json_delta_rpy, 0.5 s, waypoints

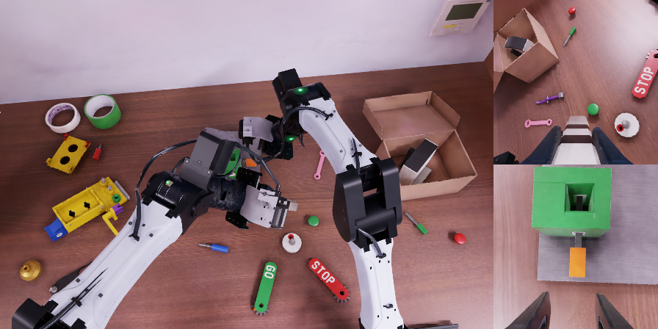R 461 -65 98, 4 47 -88, 99 -10 -1, 31. L 262 -71 246, -2 -82 -58, -82 34 -45, 20. Camera -1 1 919, 47 -3 -88, -9 -100 -2

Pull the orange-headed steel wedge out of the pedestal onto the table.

{"right": {"position": {"x": 2.6, "y": 5.8, "z": -10.0}, "rotation": {"roll": -1.1, "pitch": 0.0, "yaw": -0.8}}, "left": {"position": {"x": 0.3, "y": 0.1, "z": -0.2}, "rotation": {"roll": 0.1, "pitch": -0.1, "yaw": 0.1}, "grip": 0.00}}
